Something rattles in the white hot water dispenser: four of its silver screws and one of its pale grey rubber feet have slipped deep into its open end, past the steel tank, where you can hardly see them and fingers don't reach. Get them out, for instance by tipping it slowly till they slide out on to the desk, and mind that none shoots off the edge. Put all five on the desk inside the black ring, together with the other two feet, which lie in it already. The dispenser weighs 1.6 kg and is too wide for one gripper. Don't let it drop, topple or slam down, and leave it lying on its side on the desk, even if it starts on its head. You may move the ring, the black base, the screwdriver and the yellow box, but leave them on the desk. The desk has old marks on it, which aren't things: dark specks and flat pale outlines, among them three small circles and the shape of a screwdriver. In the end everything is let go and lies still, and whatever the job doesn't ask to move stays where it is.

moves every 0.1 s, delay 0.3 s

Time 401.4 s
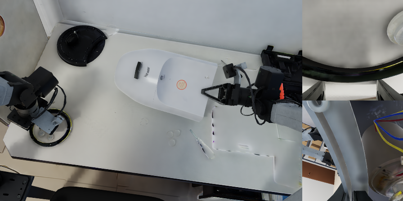C562 R559642335403512521520587544007 L418680325469594514457500410057

R477499482498526502493 L497506500
R477499483498528503493 L497506499
R476499485498528503493 L497506499
R477501486497529503494 L497506499
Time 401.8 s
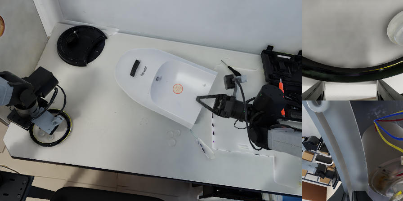C562 R553642328410513541531586540007 L418680325469594514457500410057

R476501489498529502494 L497506500
R476502489498530502494 L497506499
R476502491498530502494 L497506499
R477503491499530502494 L497506499
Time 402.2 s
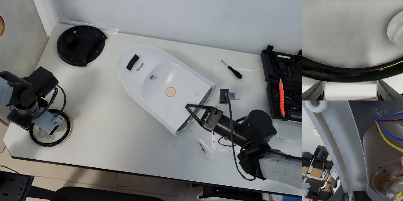C562 R545641322421513560539586532007 L418680325469594514457500410057

R477503495499531502494 L497506499
R475503498499530502494 L497506500
R473503501499530501494 L497506499
R474503502499530501494 L497506499
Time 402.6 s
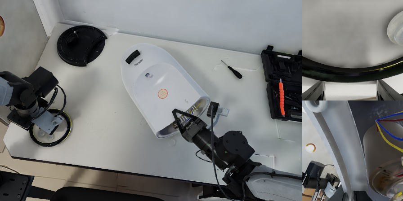C562 R534641317443513581546587519007 L418680325469594514457500410057

R474503503500530501494 L497506499
R474504503500530500494 L497506499
R476504505500528500494 L497506499
R479504505500526500494 L497506499
